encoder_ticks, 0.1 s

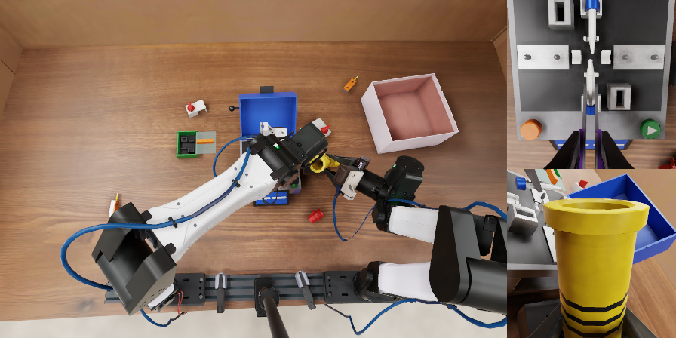R joints -12 92 16 46 -62 -65, 302 -165 94, 59 77 -24, 72 -37 59, 34. L joints -51 104 83 -58 -13 -51, 270 -20 126, 29 0 -96, 3 -100 1, 15. Camera 63 31 787, 31 -1 -95, -1 -100 0
1910,3100,2225,2573,1347,1304,34,1466,3234,2990,1390,1898,1470,15

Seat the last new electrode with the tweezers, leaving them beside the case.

1910,3100,2225,2573,1347,1304,22,1466,3235,2982,1401,1899,1471,12
